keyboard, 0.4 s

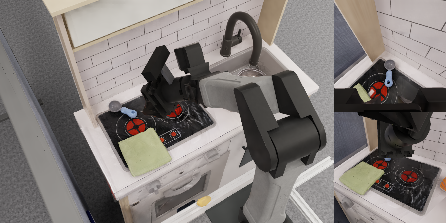R -43 768 520, -79 56 24, 34 8 94, 35. Camera 893, 0 83 55, 100 0 0

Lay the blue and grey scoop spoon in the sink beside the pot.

> a33 f9 w18 i4 e4 j2
